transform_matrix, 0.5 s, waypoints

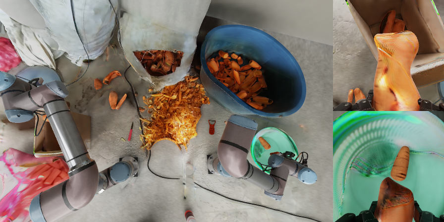R 42 -717 139, 21 -26 -94, 71 -62 34, 59. L 397 663 373, -1 0 -100, 33 94 0, 60. Camera 143 62 1234, 22 -2 -98, -3 -100 2
right matrix: 0.673 0.708 0.213 0.042 0.737 -0.621 -0.265 -0.717 -0.055 0.336 -0.940 0.139; gripper: 0.059
left matrix: -0.945 0.328 -0.007 0.397 0.328 0.945 -0.001 0.663 0.006 -0.003 -1.000 0.373; gripper: 0.060

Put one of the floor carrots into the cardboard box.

right matrix: 0.674 0.707 0.214 0.039 0.737 -0.622 -0.265 -0.721 -0.054 0.336 -0.940 0.047; gripper: 0.019
left matrix: -0.962 0.274 -0.005 0.264 0.274 0.962 -0.001 0.734 0.004 -0.002 -1.000 0.352; gripper: 0.019
